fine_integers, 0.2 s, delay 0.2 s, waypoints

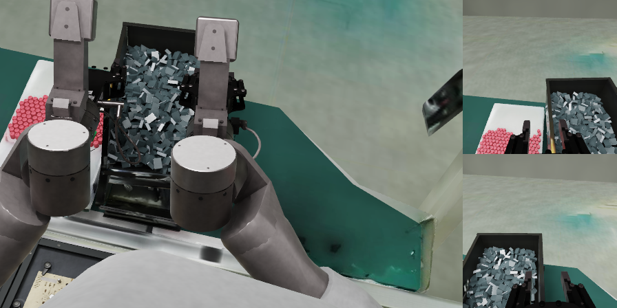R 557 71 269, 93 13 -36, 14 -99 0, 39. L 534 232 271, 92 14 -36, 15 -99 0, 39. Camera -4 1 855, 60 3 -80, 19 -98 10
55713,7107,26874,-25148,-1782,-17336,3946,53394,23151,27091,-25167,-1894,-17282,3926

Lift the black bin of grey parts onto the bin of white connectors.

53707,5738,29566,-24041,-1839,-18762,4012,51120,23922,29874,-24028,-1804,-18727,3960
